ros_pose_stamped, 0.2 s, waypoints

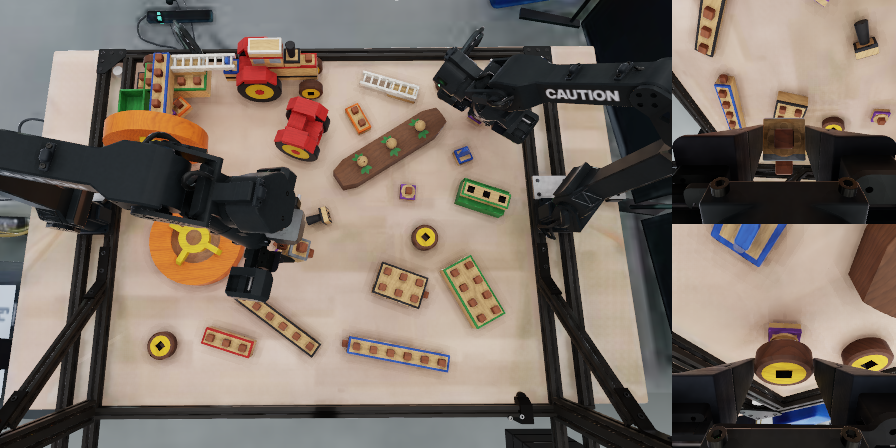R 223 -328 45, 40 -26 -88, 56 83 0, 51. L -88 48 207, -19 -46 -87, 98 -18 -12, 31. Camera -172 -22 805, 20 0 -98, -1 -100 0
right_pose: {position: {x: 0.2232, y: -0.3283, z: 0.0445}, orientation: {x: 0.282, y: 0.927, z: -0.070, w: 0.238}}
right_gripper: {position: 0.0513}
left_pose: {position: {x: -0.0883, y: 0.0485, z: 0.2073}, orientation: {x: 0.732, y: 0.630, z: -0.230, w: 0.116}}
left_gripper: {position: 0.0312}

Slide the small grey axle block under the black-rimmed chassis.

right_pose: {position: {x: 0.2230, y: -0.3283, z: 0.0413}, orientation: {x: 0.281, y: 0.927, z: -0.071, w: 0.238}}
right_gripper: {position: 0.0108}
left_pose: {position: {x: -0.0882, y: 0.0484, z: 0.2073}, orientation: {x: 0.732, y: 0.630, z: -0.230, w: 0.116}}
left_gripper: {position: 0.0000}
